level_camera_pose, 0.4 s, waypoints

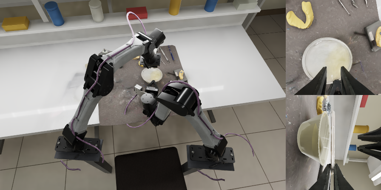R 68 811 531, 16 7 98, 1 -100 8, 4. L 62 751 599, 21 95 23, 97 -17 -18, 21. Camera 872, 1 87 49, 100 -1 0
R517703383516507598501400508004 L516688400521595523597483482021

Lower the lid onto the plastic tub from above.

R516703383515508599499400508000 L515691399520596521597484482020
